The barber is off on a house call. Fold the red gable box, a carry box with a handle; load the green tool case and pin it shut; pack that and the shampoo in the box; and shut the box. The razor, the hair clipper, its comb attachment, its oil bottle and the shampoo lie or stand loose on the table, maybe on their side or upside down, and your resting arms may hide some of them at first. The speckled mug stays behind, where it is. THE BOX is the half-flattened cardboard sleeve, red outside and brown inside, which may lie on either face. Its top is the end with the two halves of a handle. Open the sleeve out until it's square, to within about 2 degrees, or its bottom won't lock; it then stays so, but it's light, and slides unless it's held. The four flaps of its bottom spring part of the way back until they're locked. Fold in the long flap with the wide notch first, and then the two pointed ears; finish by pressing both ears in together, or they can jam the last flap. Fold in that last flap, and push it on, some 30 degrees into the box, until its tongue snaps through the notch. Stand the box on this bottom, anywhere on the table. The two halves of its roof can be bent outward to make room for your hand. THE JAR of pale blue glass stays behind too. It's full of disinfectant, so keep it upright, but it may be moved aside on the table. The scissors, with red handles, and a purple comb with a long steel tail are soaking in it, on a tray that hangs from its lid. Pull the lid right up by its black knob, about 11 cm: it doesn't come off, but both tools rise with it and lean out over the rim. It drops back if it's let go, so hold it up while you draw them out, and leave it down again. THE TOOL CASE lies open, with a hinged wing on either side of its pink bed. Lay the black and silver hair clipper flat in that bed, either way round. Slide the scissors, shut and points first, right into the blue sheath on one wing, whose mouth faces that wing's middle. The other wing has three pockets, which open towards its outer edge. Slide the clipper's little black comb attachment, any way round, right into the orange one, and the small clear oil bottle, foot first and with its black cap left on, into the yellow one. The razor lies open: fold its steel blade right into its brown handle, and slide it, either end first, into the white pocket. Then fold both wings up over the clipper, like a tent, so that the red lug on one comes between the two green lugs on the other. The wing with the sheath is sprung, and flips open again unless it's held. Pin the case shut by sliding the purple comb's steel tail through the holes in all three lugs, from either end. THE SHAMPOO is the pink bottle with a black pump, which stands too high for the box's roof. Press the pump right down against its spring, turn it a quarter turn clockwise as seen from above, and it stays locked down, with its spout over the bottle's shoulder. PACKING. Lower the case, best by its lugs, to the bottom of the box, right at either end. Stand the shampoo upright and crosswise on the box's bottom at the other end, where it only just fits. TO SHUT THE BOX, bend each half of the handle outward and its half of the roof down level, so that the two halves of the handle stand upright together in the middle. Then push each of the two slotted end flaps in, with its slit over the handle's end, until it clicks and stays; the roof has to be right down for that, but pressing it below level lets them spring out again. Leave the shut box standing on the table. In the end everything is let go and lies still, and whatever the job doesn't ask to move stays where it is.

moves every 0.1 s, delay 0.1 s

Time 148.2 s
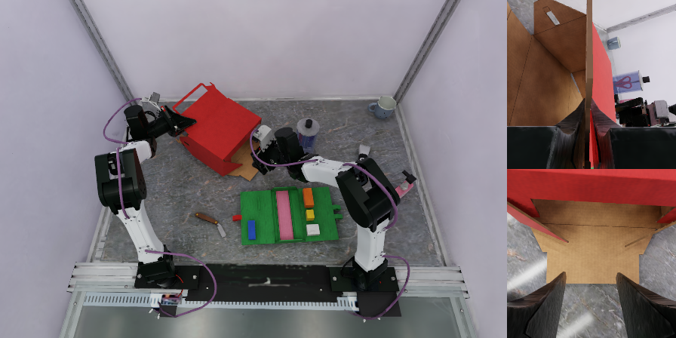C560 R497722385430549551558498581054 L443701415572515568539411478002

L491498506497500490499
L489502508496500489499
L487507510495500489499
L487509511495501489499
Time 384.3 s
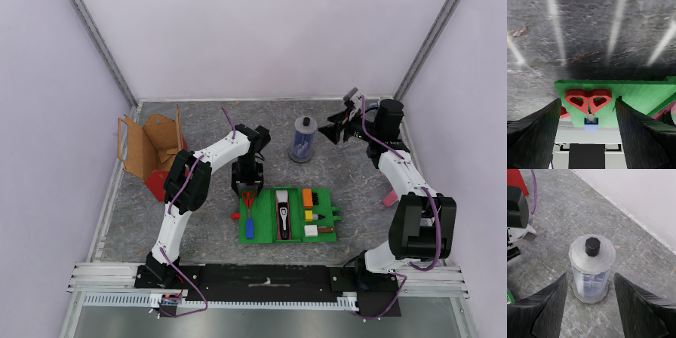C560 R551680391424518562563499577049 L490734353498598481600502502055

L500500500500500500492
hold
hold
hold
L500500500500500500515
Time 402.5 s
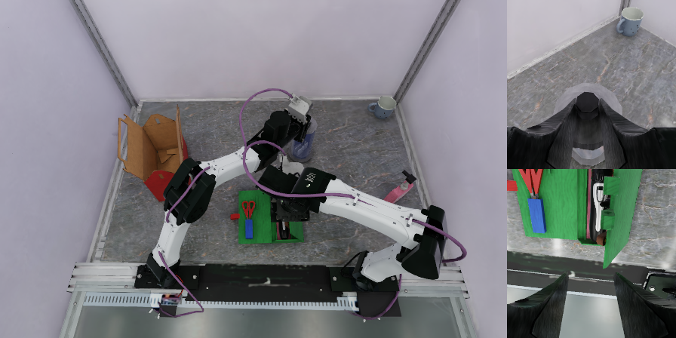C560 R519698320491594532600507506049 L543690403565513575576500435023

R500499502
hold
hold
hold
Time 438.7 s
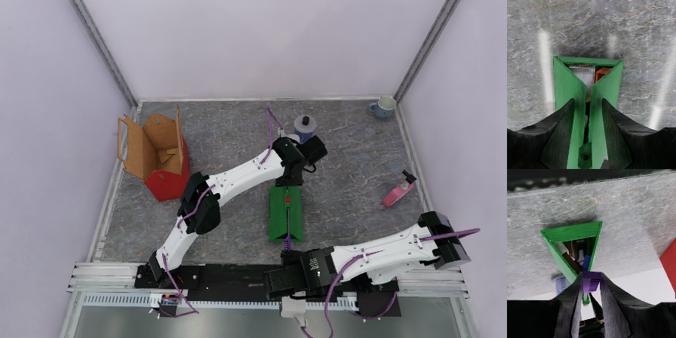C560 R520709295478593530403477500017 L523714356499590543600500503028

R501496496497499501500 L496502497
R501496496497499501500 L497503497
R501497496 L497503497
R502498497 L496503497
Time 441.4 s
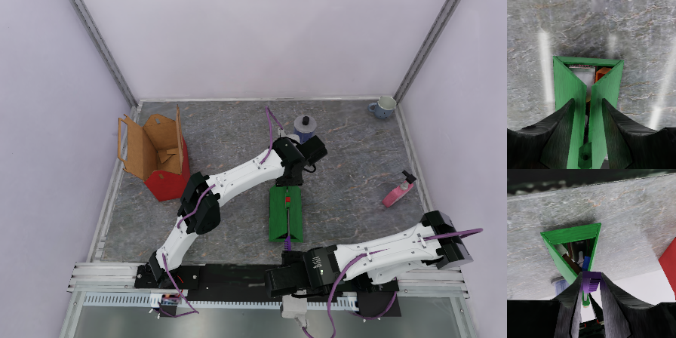C560 R520709294477594527403476500017 L523714356499590543600500503028

L497503497
L497503497
R500500502 L497503497
R500500504 L497503497
R500500506 L497502497
R500500507 L497503497
R500499508 L497503497
R500499508 L496502497
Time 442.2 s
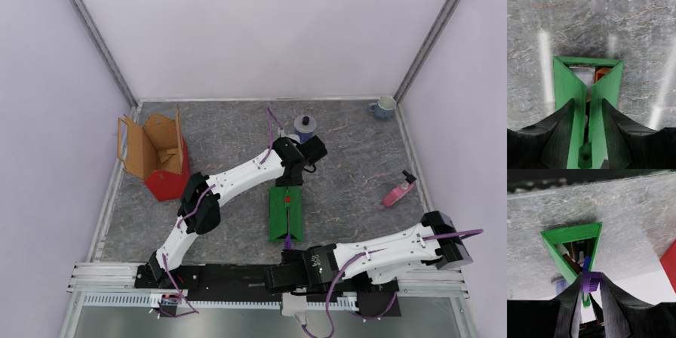C560 R520709296478594527403477501017 L523714356499590543600500503028

R500499508 L497503497
R501498507 L497503497
R501498505 L497503497
R501497503 L496503497
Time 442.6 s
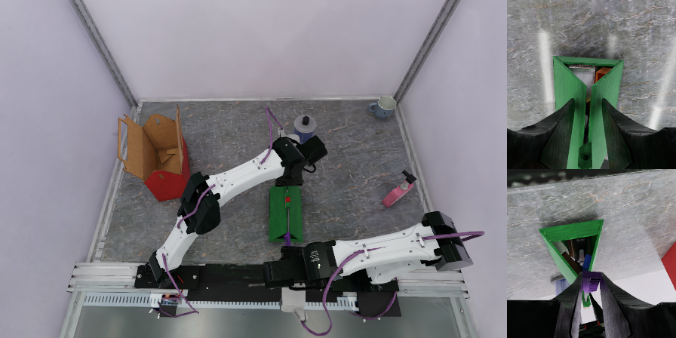C560 R520710298478594528403477501017 L523714356499590543600500503028

R501497501 L496502497
R500497500 L497503497
R500497500 L497503497
R501497500 L497503497
R501497500 L496503497
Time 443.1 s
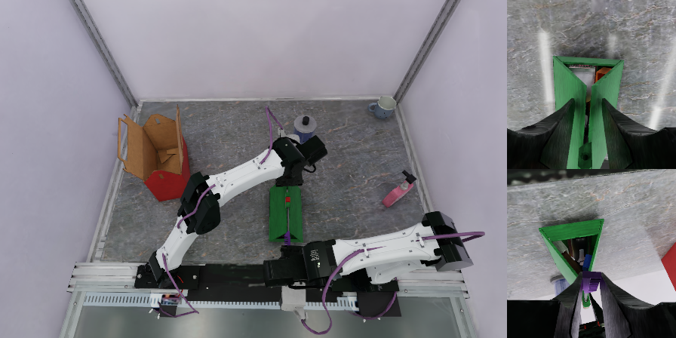C560 R520709298478594528403477500017 L523714356499590543600500503028

R500498500 L497503497
R500499501 L497503497
L497503497
L497502497
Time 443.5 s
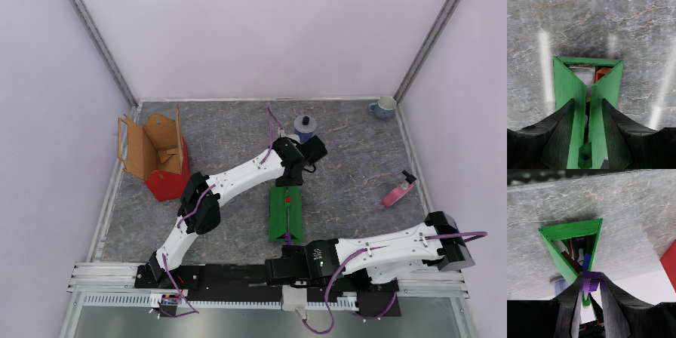C560 R520709298477594527403476500017 L523714356499590543600500503028

L497503497
L497502497
R500500504 L497503497
R500499508 L497503497
R500499512 L497502497
R500499513 L497502497
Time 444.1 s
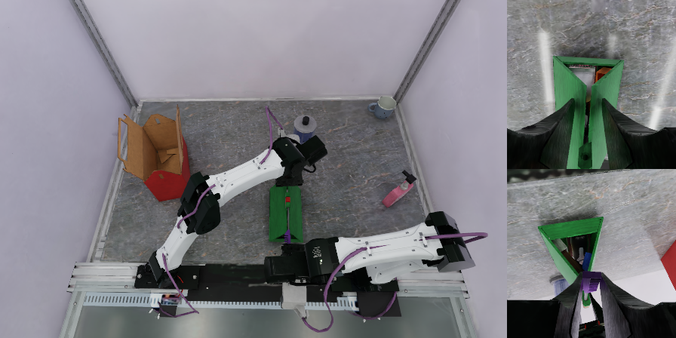C560 R520709300478594527403477501017 L523714356499590543600500503028

R500500514 L497503497
R501500515 L497503497
R501500517 L497503497
R501500517 L497502497
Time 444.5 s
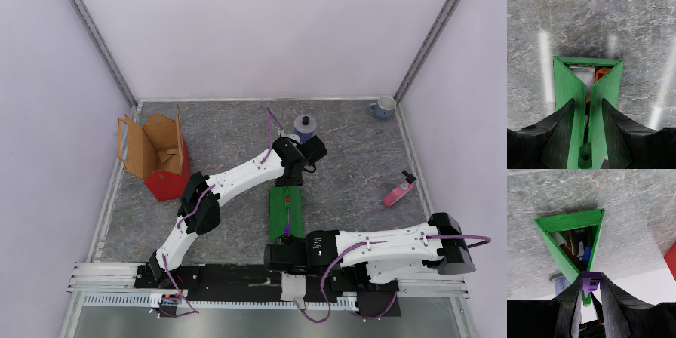C560 R520709305478594527403476501017 L523714356499590543600500503028

R500500517 L497503497
R500501517 L497503497
R500501512 L497503497
R500501510 L497503497
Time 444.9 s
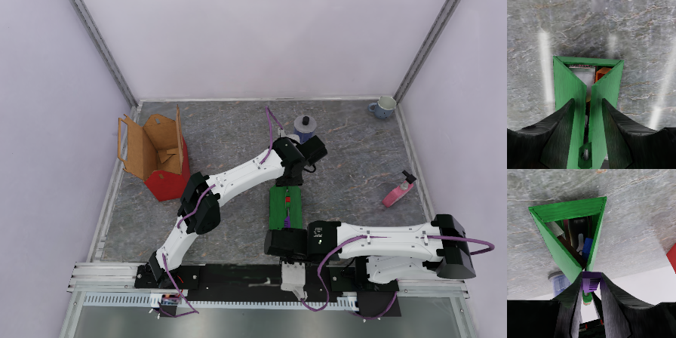C560 R520709311478594527403476501017 L523714356499590543600500503028

R500501508 L497503497
R500501508 L497502497
R500501508 L496503497
R500501508 L497502497
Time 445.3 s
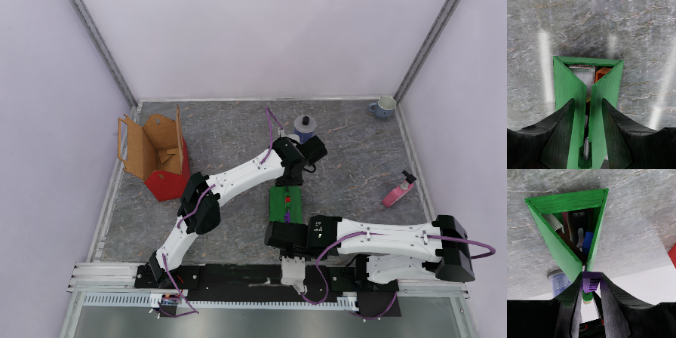C560 R521709314478593528403476501017 L523714356499590543600500503028

R499501508 L497503497
R499501508 L497503497
R499501505 L497503497
R499501502 L497503497
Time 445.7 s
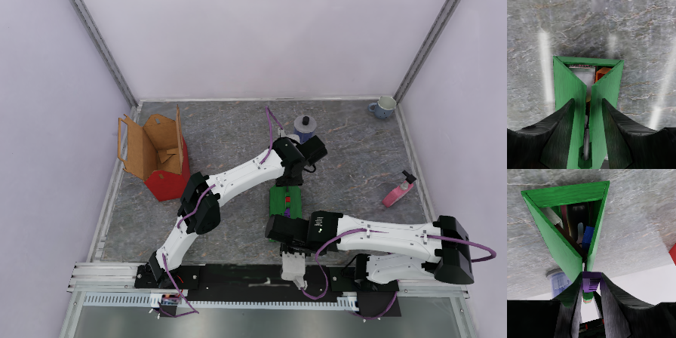C560 R521709316477594527403476500017 L523714356499590543600500503028

L497503497
L497503497
L497502497
L497503497
L497502497
L497502497
L497503497
L497502497
R499501501500501500514 L497503497498500502490
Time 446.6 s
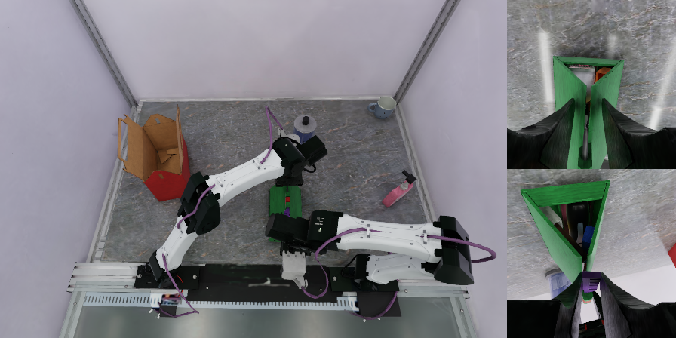C560 R521709316477594527403476500017 L523714356499590543600500503028

L497503497
L497502497
R499499499500500501490 L497503497
R499498499500500501489 L497503498
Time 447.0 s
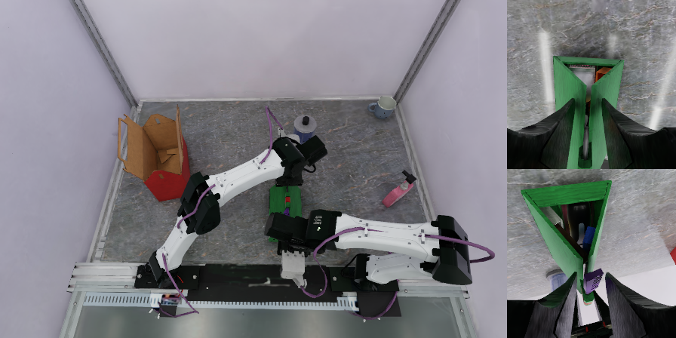C560 R521709317478594527403477500028 L522713356499590543600500503028

R499499499500500501492 L497503498
L497503498
L498503498
L498504498
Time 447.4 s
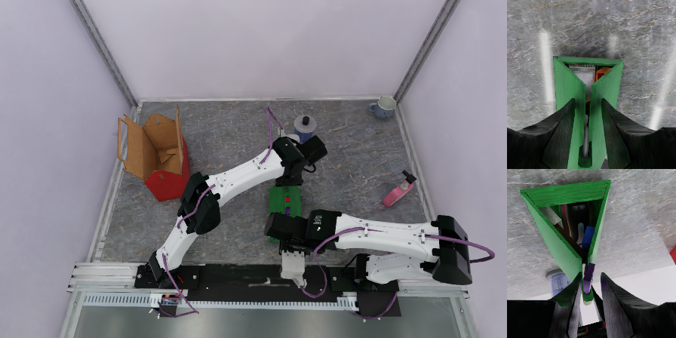C560 R520709317478594527403477500020 L522713356499590543600500503027

R501499500500500500520 L498504497498500501514
R501499500500500500520 L498504498498500501508
R501499500500500500514 L498504498498500501506
L503503500
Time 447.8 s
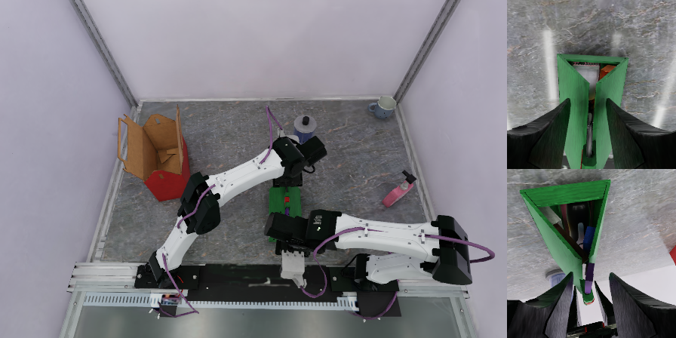C560 R520709317478594527403477500039 L521713355497591542600502503036

L502503500
L502503500
L502503500
R505486498 L502503500500500499515
R509472496 L502503501500500499515
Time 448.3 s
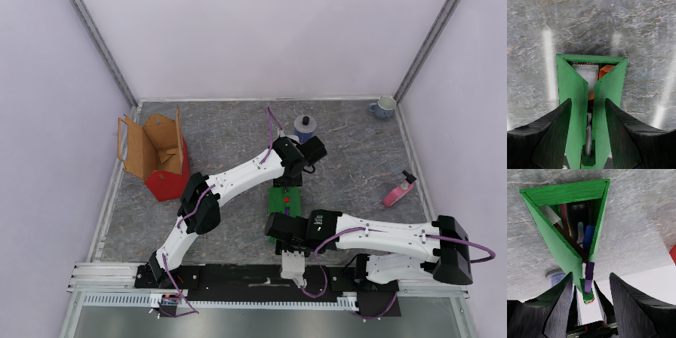C560 R521709317477594527403476500039 L521714355497591542600503503038

R518464496500503500500 L503491504500500499511
R525461497500507500500 L507477509501500497500
R539476498499514498500 L507468513501500496500
R549489499499519496500 L509462516503499494500
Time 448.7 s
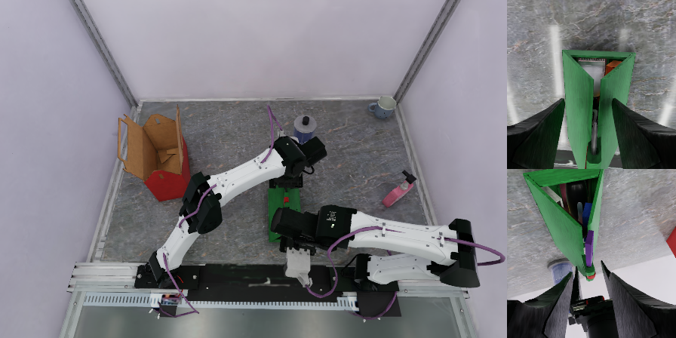C560 R525698316475593528404472504039 L518712354491592538600510501050

R546497501499519495500 L511465516504499492500
R548500502500520496500 L505468524505498491500
R551503503500523495500 L498474530505498491500
R546505503500521495500 L498478531505498490500
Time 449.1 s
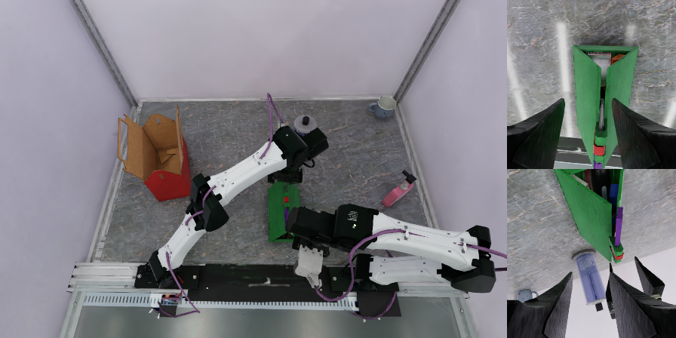C560 R537695316479593531406472521039 L515705355488592537599512500050

R547504502499523496500 L506481528506499489500
R547504501499525497500 L516482521507500487500
R545504500499528498500 L522482517508500486500
R542503499500528500500 L525484516508500486500
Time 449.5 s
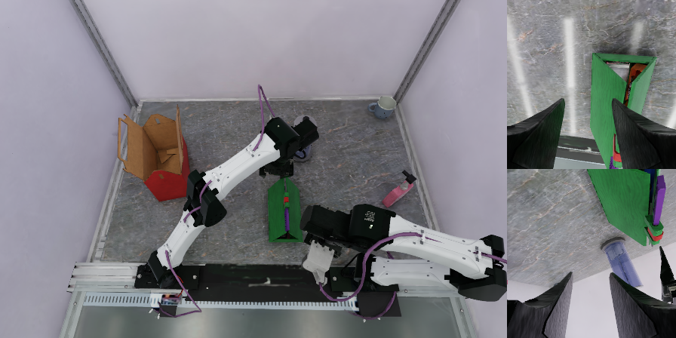C560 R549695316484593534414470541039 L510705359485593535599515501050

R536503498500529502504 L525484516508499486500
R534504499500530503500 L525483516508499485500
R532503500501530503506 L523486515508499487500
R531503501501531503500 L520492513507499489500
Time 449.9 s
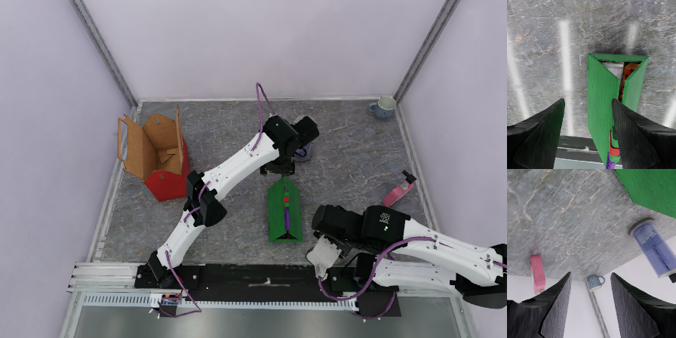C560 R557694315488592538430465562043 L512702360490592537599511501050

R529502501501530504500 L517493512506499491500
R529502501501530504500 L514493510505499492500
R528501502502530505500 L509494507504499494500
R527501503502529504500 L506495505503499496500
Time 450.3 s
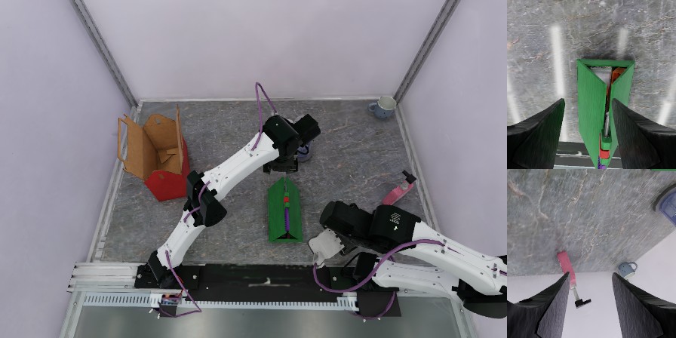C560 R564694315491590542453459578045 L516702362495592540600505501050

R526501503502529505506 L503495503502499497500
R525501504502529505506 L499496500
R523501505502528505506 L497496499
R522501506503527505500 L497497498
